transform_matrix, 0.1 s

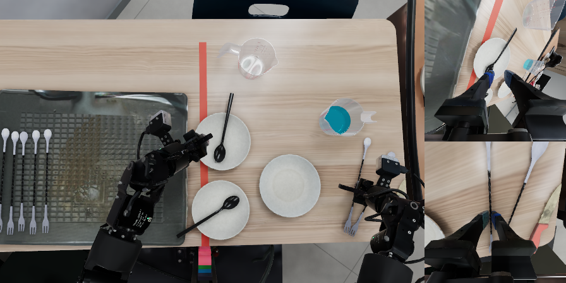R 247 -405 16, 20 -5 -98, -26 -97 -1, 4. L 350 5 99, 35 -51 -79, 39 -69 61, 20. Camera 295 11 857, 7 -4 -100, 1 -100 4
right matrix: 0.945 -0.256 0.204 0.247 -0.252 -0.967 -0.047 -0.405 0.209 -0.007 -0.978 0.016; gripper: 0.004
left matrix: 0.854 0.387 0.348 0.350 0.519 -0.687 -0.508 0.005 0.042 0.615 -0.788 0.099; gripper: 0.020

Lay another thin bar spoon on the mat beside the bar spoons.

right matrix: 0.916 -0.289 0.277 0.256 -0.290 -0.956 -0.039 -0.388 0.277 -0.044 -0.960 0.067; gripper: 0.000
left matrix: 0.854 0.387 0.348 0.350 0.519 -0.688 -0.508 0.005 0.042 0.614 -0.788 0.099; gripper: 0.022
